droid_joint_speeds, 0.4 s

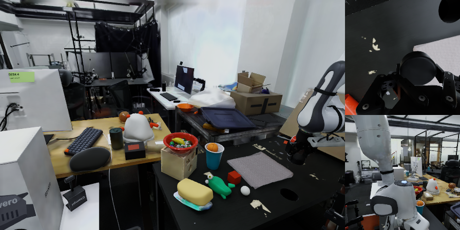R joints -43 41 0 -133 0 182 -7, 381 -337 105, 10 -7 -99, 59 81 0, 71. Camera 239 595 597, 72 -60 -35, -64 -77 0

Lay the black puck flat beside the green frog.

[0.23, -0.06, 0.00, -0.12, 0.00, 0.04, 0.02, 0.64]
